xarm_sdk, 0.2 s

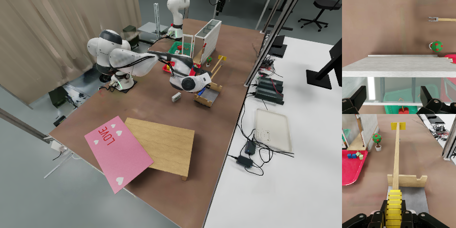R 671 -377 179, 5 79 -61, 100 -4 3, 24. L 519 291 403, -1 1 -100, -4 -100 -1, 87. Camera 846 -1158 864, -30 51 -81, 87 48 -2
right.set_servo_cartesian([671.2, -376.6, 178.8, 177.2, -52.5, 90.2])
right.set_gripper_position(236)
left.set_servo_cartesian([519.3, 291.2, 402.6, -179.7, 0.4, -2.4])
left.set_gripper_position(847)

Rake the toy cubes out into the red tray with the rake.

right.set_servo_cartesian([743.0, -351.3, 142.5, 180.4, -52.5, 86.2])
right.set_gripper_position(0)
left.set_servo_cartesian([519.2, 291.4, 402.6, -179.7, 0.3, -2.4])
left.set_gripper_position(850)
